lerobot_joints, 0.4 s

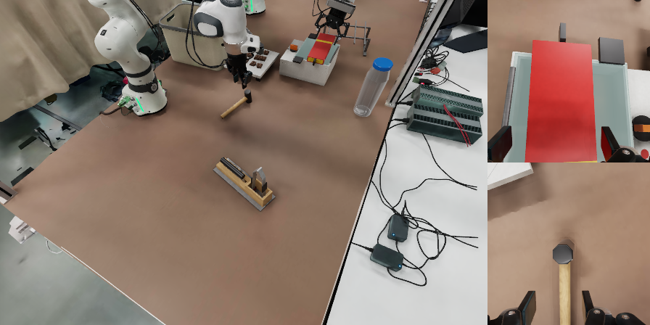R joints 14 -7 11 -153 16 147 -60, 375 -338 137, -2 13 -99, 95 -32 -6, 50. L joints -26 39 -3 -84 -31 125 73, 602 88 162, -14 -44 -89, -98 -6 18, 89. Camera 862 -1147 851, -31 50 -81, 88 48 -3
{"right_j1.pos": 13.5, "right_j2.pos": -7.4, "right_j3.pos": 10.6, "right_j4.pos": -153.3, "right_j5.pos": 16.0, "right_j6.pos": 147.3, "right_j7.pos": -59.8, "right_grip.pos": 56, "left_j1.pos": -26.4, "left_j2.pos": 39.5, "left_j3.pos": -3.4, "left_j4.pos": -83.6, "left_j5.pos": -30.6, "left_j6.pos": 124.7, "left_j7.pos": 72.6, "left_grip.pos": 100}

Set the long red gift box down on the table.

{"right_j1.pos": 13.5, "right_j2.pos": -7.4, "right_j3.pos": 10.6, "right_j4.pos": -153.3, "right_j5.pos": 16.0, "right_j6.pos": 147.3, "right_j7.pos": -59.8, "right_grip.pos": 57, "left_j1.pos": -26.8, "left_j2.pos": 39.4, "left_j3.pos": -3.2, "left_j4.pos": -83.6, "left_j5.pos": -30.7, "left_j6.pos": 124.9, "left_j7.pos": 72.5, "left_grip.pos": 100}
